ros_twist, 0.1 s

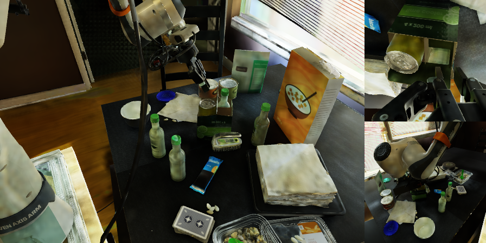R 587 176 166, 26 -49 -83, 67 72 -21, 22. Camera 144 -402 623, 39 66 -65, 85 -53 -3

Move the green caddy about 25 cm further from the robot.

twist: {linear: {x: 0.010, y: -0.011, z: -0.047}, angular: {x: 0.00, y: 0.00, z: 0.00}}
gripper: {position: 0.022}
